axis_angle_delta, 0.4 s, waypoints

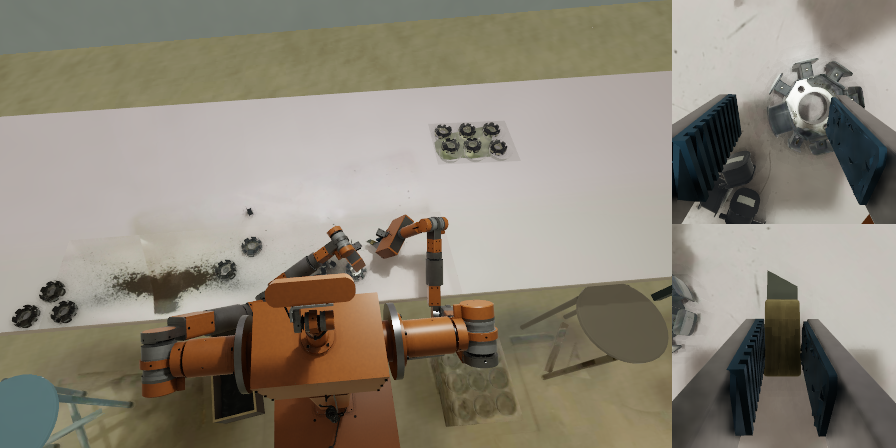R 464 -233 73, 27 42 -87, 84 -55 0, 19. L 404 -123 81, 13 -22 -97, -87 -49 0, 48. Camera -177 -35 1320, 51 -3 -86, -8 -100 -2

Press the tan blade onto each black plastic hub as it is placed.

right position: 0.0 0.0 0.0; gripper: 0.0
left position: 0.0 0.0 1.3; rotation: -0.70 -0.54 0.47 0.3; gripper: 4.7
